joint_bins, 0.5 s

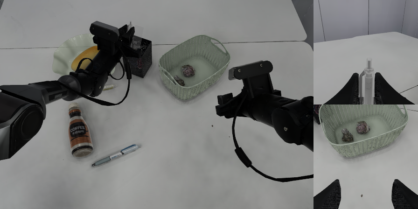R joints 18 81 -44 -3 15 3, 352 -194 178, 66 20 -73, 29 -96 0, 53. L joints -21 133 -85 4 -43 -2, 591 75 161, 91 -40 -6, -40 -92 0, 15. Camera 22 -14 695, 51 0 -86, 1 -100 0

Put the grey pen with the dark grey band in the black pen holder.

128 128 128 128 128 128 139 128 128 128 128 128 128 33
